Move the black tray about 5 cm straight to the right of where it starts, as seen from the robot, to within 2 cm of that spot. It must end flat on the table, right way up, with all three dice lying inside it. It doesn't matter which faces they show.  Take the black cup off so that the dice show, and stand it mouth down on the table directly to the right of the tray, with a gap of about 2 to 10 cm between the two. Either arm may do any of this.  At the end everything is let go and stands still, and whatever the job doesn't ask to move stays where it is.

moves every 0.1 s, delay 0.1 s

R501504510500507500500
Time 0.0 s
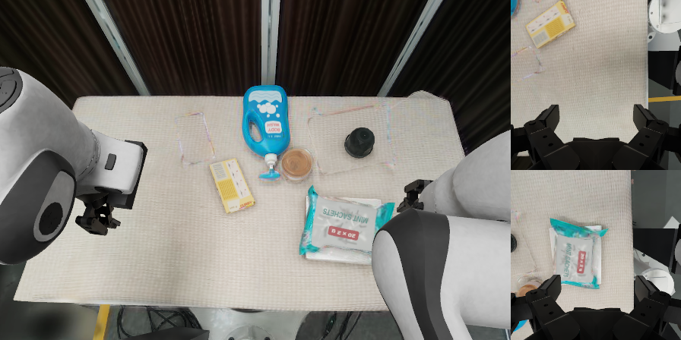C568 R566650280501600499492499400085e551564163 L442647295500600503487503401085e427565176

R502509520500514500500
R503515532500519500500
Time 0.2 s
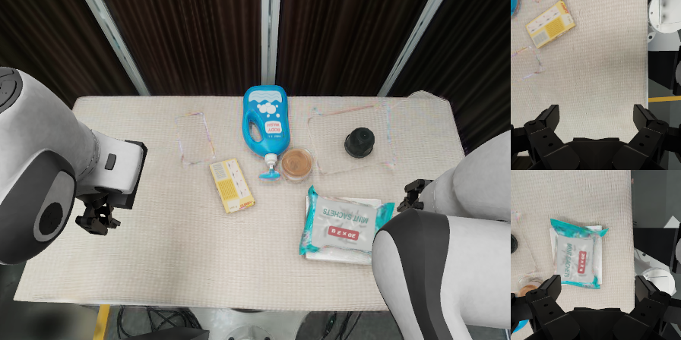C568 R566650281502600501487501401085e551564164 L442647295500600503487503401085e427565176

R504522542499520501500
R504526547498520501500
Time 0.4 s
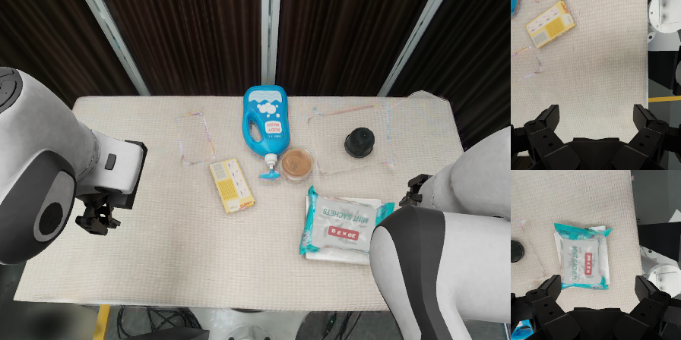C568 R567651285503600502478503403085e551563168 L442647295500600503487503401085e427565176

R503529551497520502500
R503529552496521503500
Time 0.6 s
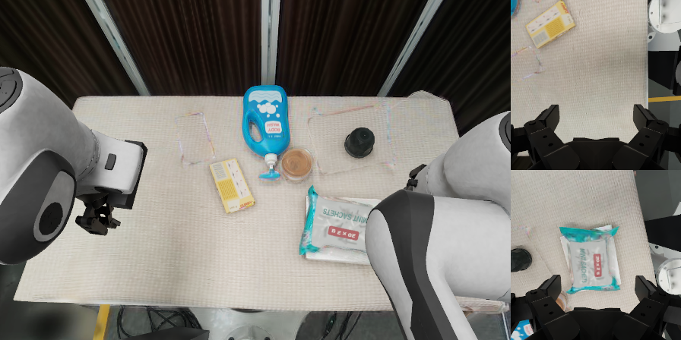C568 R568655292503600502469503405085e551560175 L442647295500600503487503401085e427565176

R502528552497520503500
R502528552497521503500
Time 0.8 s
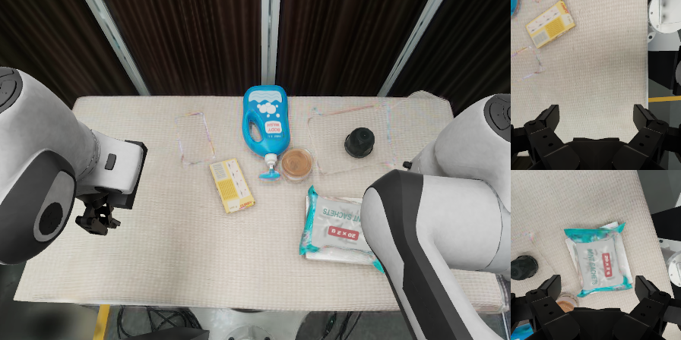C568 R568658298503600501459502409085e552558184 L442647295500600503487503401085e427565176

R502528552498521503500
R502528550498521503500
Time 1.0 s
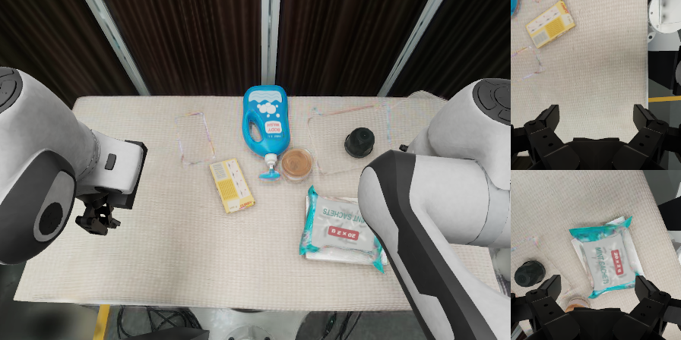C568 R569661305503600501451502413085e553557193 L442647295500600503487503401085e427565176

R502528550499521503500
R502529550499521502500
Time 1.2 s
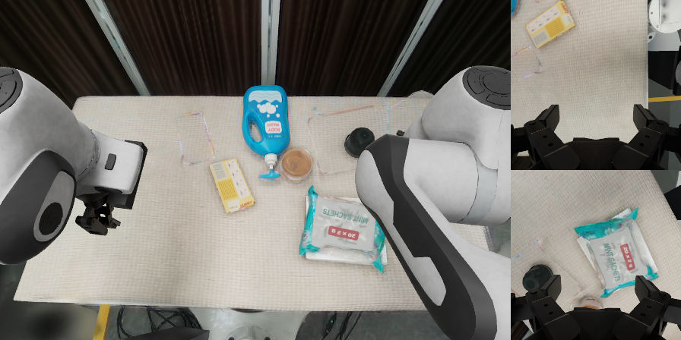C568 R569665311502600501442502419085e554557201 L442647295500600503487503401085e427565176

R502529548499520502500
R503530549499520502500
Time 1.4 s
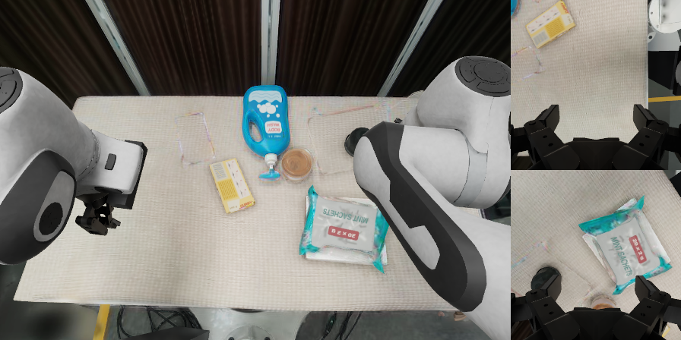C568 R569668317501600501434502425085e556557208 L442647295500600503487503401085e427565176

R504531549498520501500
R505531548498520501500
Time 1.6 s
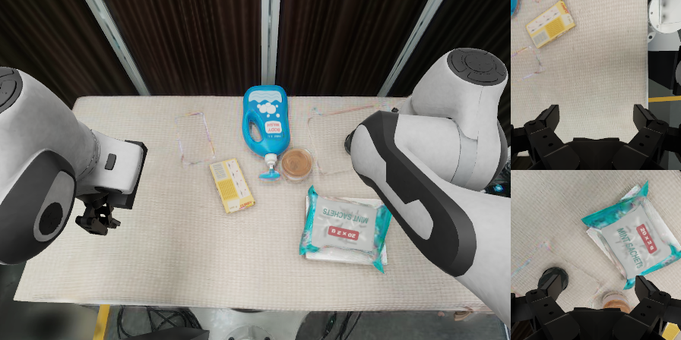C568 R569671323500600501427501432085e557558215 L442647295500600503487503401085e427565176

R506533549499520500500
R507534549499520500500
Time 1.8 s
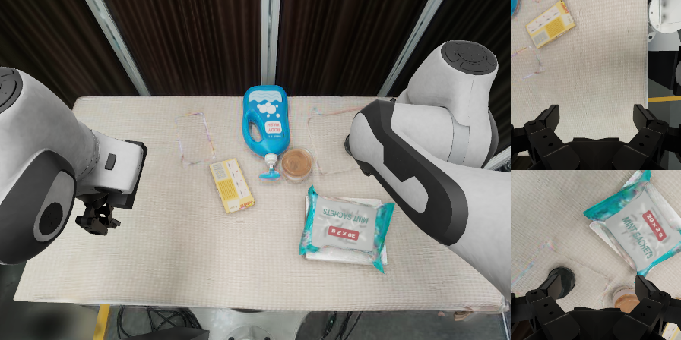C568 R570675329499600500420500440085e559560222 L442647295500600503487503401085e427565176

R507534547499519499500
R508536547499519499500
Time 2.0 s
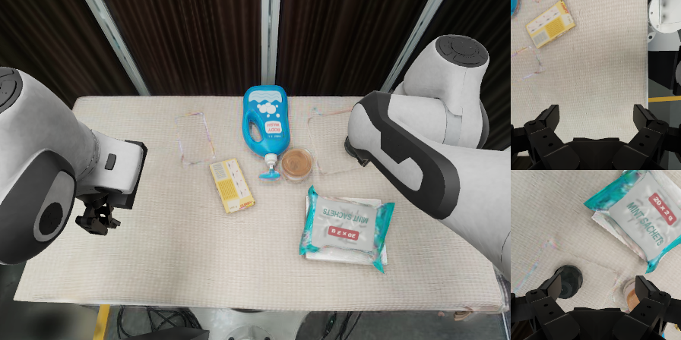C568 R570679335498600501414499448085e560563229 L442647295500600503487503401085e427565176

R508537547499519499500
R507537545499518498500
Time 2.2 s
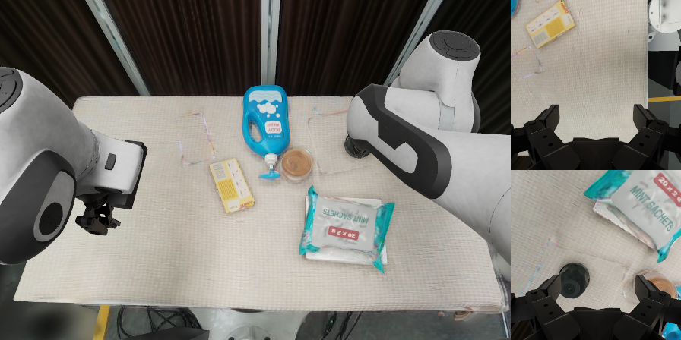C568 R571683341498600501410498457085e562566235 L442647295500600503487503401085e427565176

R507529534499513498500
R506527530499513497500
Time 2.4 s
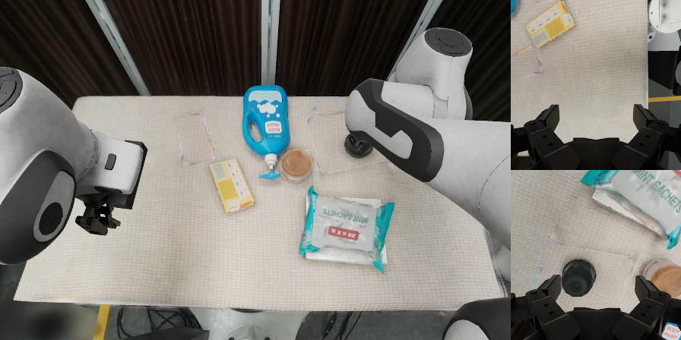C568 R571687346497600501406498465085e563569241 L442647295500600503487503401085e427565176

R506524526499513497500
R506521524499513497500
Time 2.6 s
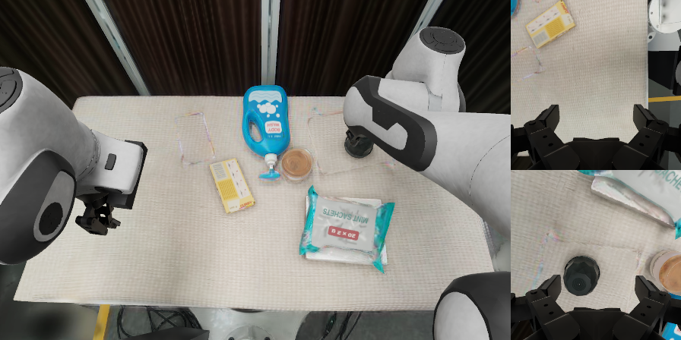C568 R571690349497600500404497471085e563571245 L442647295500600503487503401085e427565176

R506520522499511497500
R506519519499509497500
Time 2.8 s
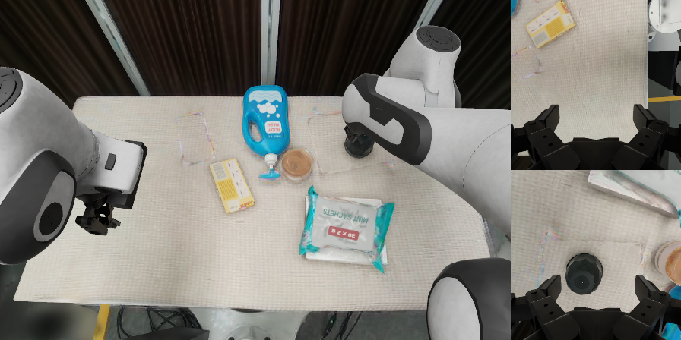C568 R571692352497600500403497477085e563573247 L442647295500600503487503401085e427565176

R506518516499508497500
R506516513499508497500
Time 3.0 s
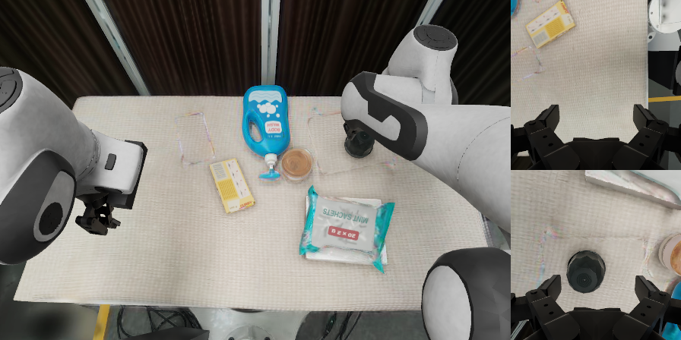C568 R572694354497600500402497481085e564575249 L442647295500600503487503401085e427565176

R505515512500508497500
R505515512500507497500
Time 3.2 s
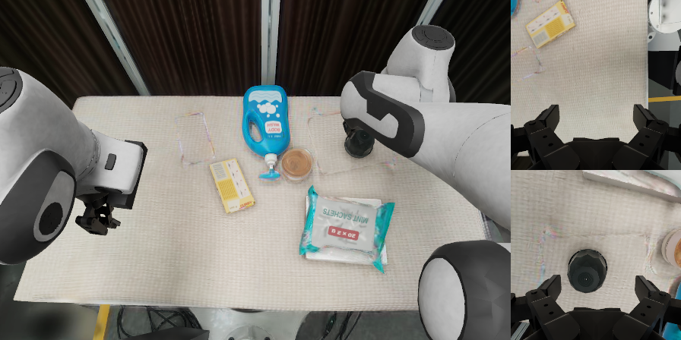C568 R572695355497600500401497485085e564576251 L442647295500600503487503401085e427565176

R505515512500507498500
R504514511499506498500
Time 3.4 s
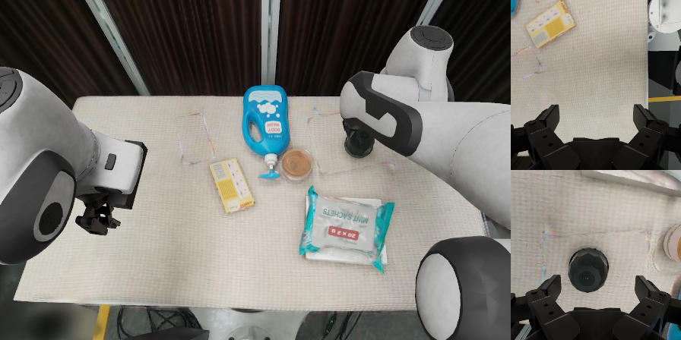C568 R572696356498600501401498488085e564577252 L442647295500600503487503401085e427565176

R504512509499505498500
R503510507499503498500
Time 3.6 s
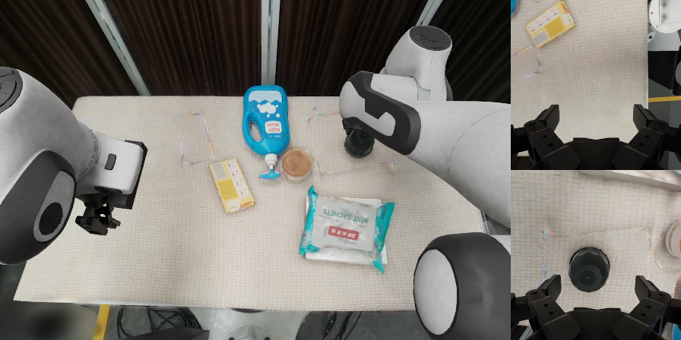C568 R572697357498600501401498490085e564578252 L442647295500600503487503401085e427565176

R503508505499502498500
R503507504
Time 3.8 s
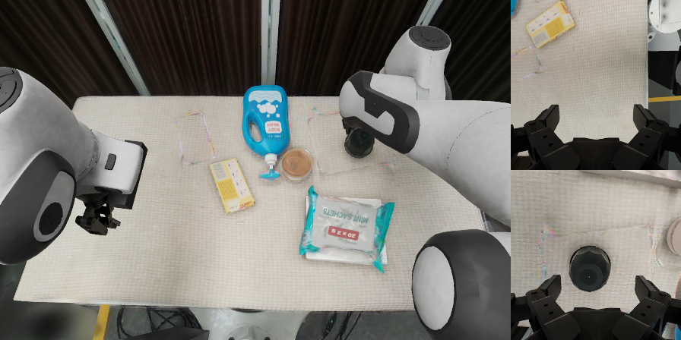C568 R572697357498600501400498491085e564578253 L442647295500600503487503401085e427565176

R503507504
R502506503
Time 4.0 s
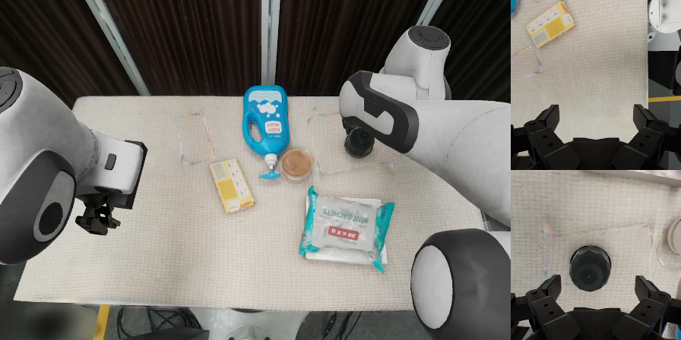C568 R573698358498600500400498492085e563579253 L442647295500600503487503401085e427565176

R502505503
R501503501
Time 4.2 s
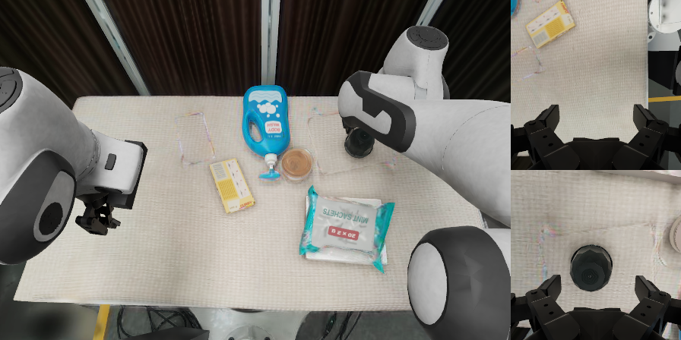C568 R573699358499600500400499492085e563579254 L442647295500600503487503401085e427565176

hold
R502499499
